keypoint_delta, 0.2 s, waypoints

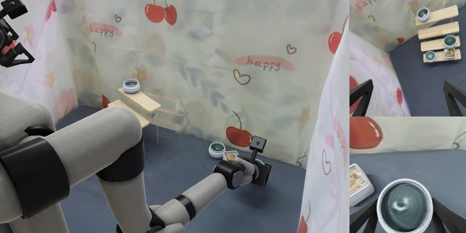R 268 746 744, 40 57 72, 88 -1 -48, 62. L -400 326 762, 34 65 68, 61 39 -69, 89. Camera 818, 0 58 81, 100 0 0

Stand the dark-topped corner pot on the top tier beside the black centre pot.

R466460515528499482458500524 L500500500503502497498498504
